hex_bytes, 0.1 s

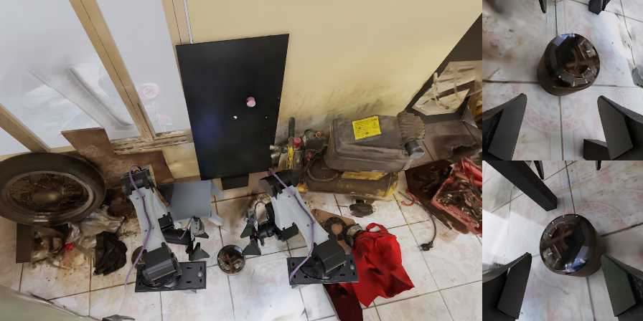R 22 1242 261, -93 30 -23, -6 48 87, 86. L -129 1245 255, 92 39 -2, 12 -33 -93, 87. Camera 1413, 1 89 46, 100 -1 0

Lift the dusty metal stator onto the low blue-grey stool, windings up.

7607C67F77E27C083500078F82B8667FE7DF856005
